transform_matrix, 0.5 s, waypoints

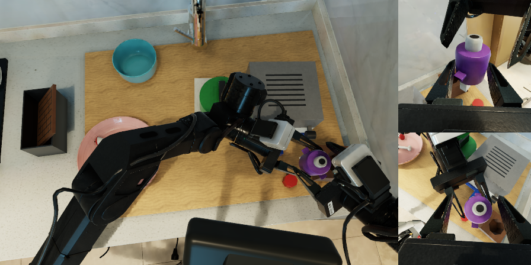R 335 -144 212, 65 52 -56, 68 -72 12, 67. L 342 -149 172, -32 -95 -1, -94 32 -13, 45. Camera 208 44 702, 30 4 -95, 13 -99 0
right matrix: 0.342 0.680 0.648 0.335 0.460 -0.723 0.516 -0.144 0.819 0.121 -0.560 0.212; gripper: 0.067
left matrix: -0.130 -0.937 -0.323 0.342 0.030 0.322 -0.946 -0.149 0.991 -0.133 -0.013 0.172; gripper: 0.045

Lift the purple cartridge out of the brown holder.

right matrix: 0.356 0.668 0.654 0.336 0.470 -0.732 0.493 -0.148 0.808 0.132 -0.574 0.211; gripper: 0.072
left matrix: -0.139 -0.935 -0.327 0.340 0.046 0.324 -0.945 -0.148 0.989 -0.146 -0.002 0.172; gripper: 0.000
